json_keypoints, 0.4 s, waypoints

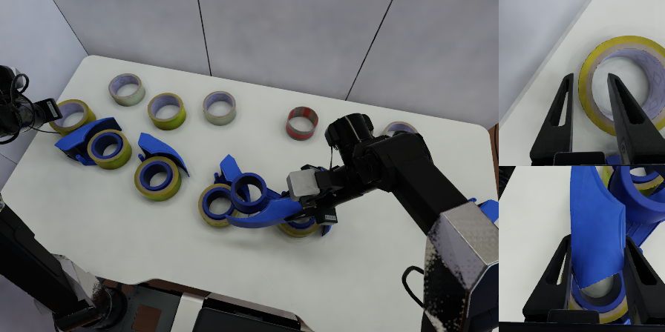R 260 -26 135, -28 65 -70, 91 41 1, 38. L 385 602 74, 54 39 -74, 58 -81 0, 30. Camera 77 8 690, 41 10 -91, 23 -97 0
{"right": {"points": [294.0, -104.5, 219.6, 233.8, -38.1, 134.7, 287.0, -14.5, 135.5]}, "left": {"points": [319.5, 555.5, 163.3, 399.3, 581.8, 73.9, 370.1, 622.7, 74.0]}}

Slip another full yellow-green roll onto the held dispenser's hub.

{"right": {"points": [294.0, -104.6, 219.5, 251.3, -30.3, 135.0, 269.5, -22.2, 135.2]}, "left": {"points": [318.3, 556.0, 125.0, 397.0, 581.8, 34.7, 368.2, 622.1, 34.7]}}
